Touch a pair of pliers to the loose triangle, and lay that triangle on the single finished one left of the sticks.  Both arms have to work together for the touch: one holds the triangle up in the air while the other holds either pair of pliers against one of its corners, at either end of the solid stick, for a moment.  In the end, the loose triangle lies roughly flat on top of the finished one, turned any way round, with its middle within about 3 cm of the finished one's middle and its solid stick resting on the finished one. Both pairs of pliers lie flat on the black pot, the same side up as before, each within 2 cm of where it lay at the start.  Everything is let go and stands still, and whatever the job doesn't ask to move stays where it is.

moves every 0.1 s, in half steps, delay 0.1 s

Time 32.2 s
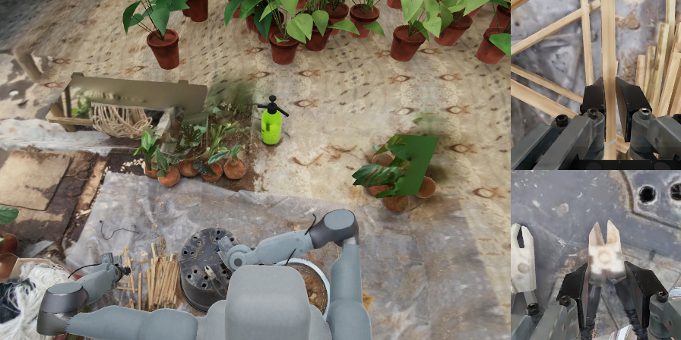C556 R464829355476592530579501562031e568739353 L340875355489594531593499536010e362726287

L489504493
L491502496
L491500496
L492500495
L493500497
L493500497
L495500499
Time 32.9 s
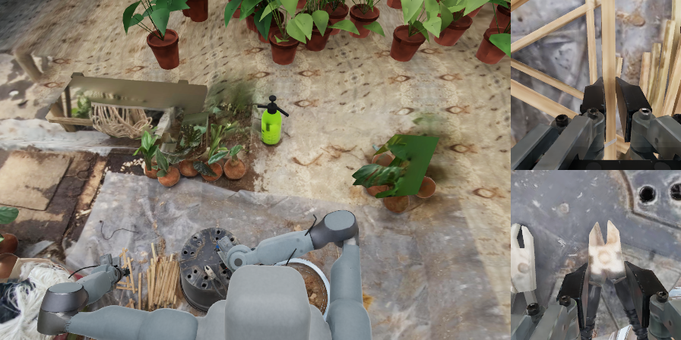C556 R464829355476592530579501562031e569740353 L339875354489595531593499536010e362726287

hold
hold
hold
R500508500 L497518499500498500491
R500514500 L493536500
R502518499 L489556497
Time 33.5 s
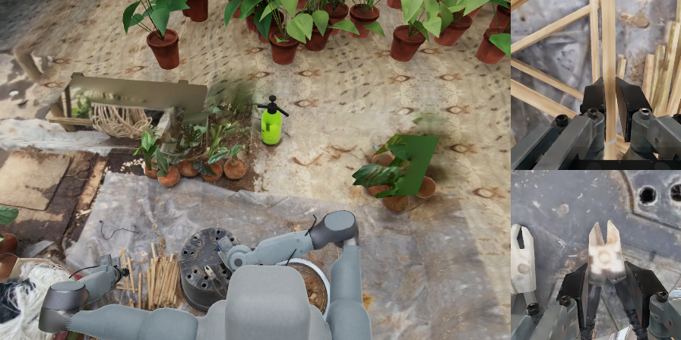C556 R464829355475592530579501562031e569741353 L338877354489594531593499538010e363728290

R500518500 L482568494499498503491
R500514500 L483556492
R500512500 L485552491
R499512498 L485548498
R499510498e500516496 L490538499498500501491
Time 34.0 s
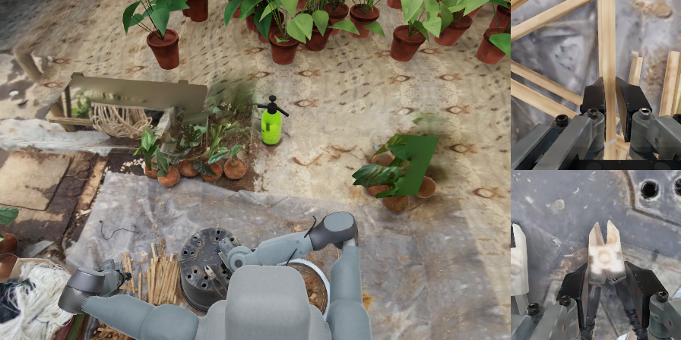C556 R464832356476592530579501562031e569742352 L336890353488594531592500539010e367736302

R498510497e500518496 L492530502e510534505
R498508497 L495528503e508534502
R501504502 L501528502
R501504502 L499520503
R501506502 L499516505
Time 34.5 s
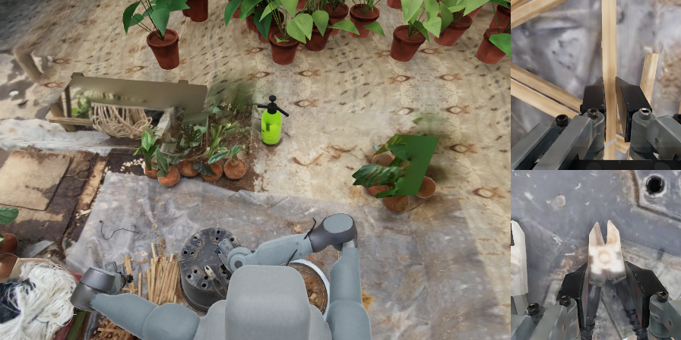C556 R464834355475592530579501562031e569745352 L335899352487595530592500539010e370745305

R500508500 L500514504
R502508499 L502512503
R501506497 L502512503
R499504498 L502514503
L503512505
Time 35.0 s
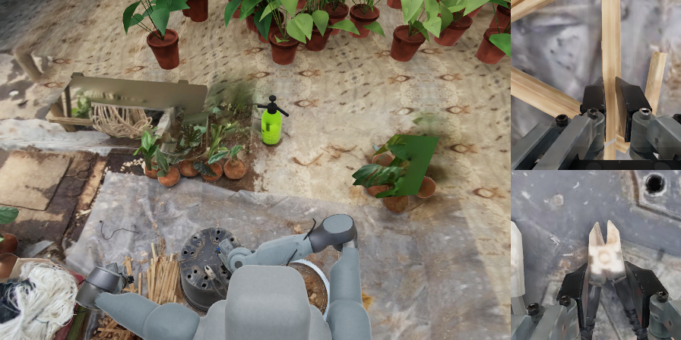C556 R464835355476592530579501562031e569746351 L334903352487595530592501539010e372749306

L502506503
L500500504
L503500505
L503500505
L502500503
